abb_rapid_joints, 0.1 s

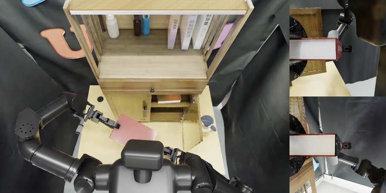R joints 30 -53 25 -122 77 -21 -47, 195 -32 372, 36 87 34, -13 -31 94, 38. L joints 48 118 34 -103 -57 -64 51, 272 160 449, -35 -87 -34, 12 32 -94, 39. Camera -19 -11 1423, 45 1 -89, 1 -100 -1
T_ROB_R: MoveAbsJ [30.5,-53.5,25.0,-122.3,77.4,-21.0,-46.6], vmax, fine, tool0;
T_ROB_R: g_MoveTo 38.0;
T_ROB_L: MoveAbsJ [48.2,117.8,34.3,-103.5,-57.5,-64.3,50.9], vmax, fine, tool0;
T_ROB_L: g_MoveTo 39.4;

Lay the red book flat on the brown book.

T_ROB_R: MoveAbsJ [30.3,-53.6,25.1,-122.4,77.5,-21.2,-46.5], vmax, fine, tool0;
T_ROB_R: g_MoveTo 0.0;
T_ROB_L: MoveAbsJ [48.3,117.8,34.5,-103.7,-57.6,-63.9,50.6], vmax, fine, tool0;
T_ROB_L: g_MoveTo 70.2;
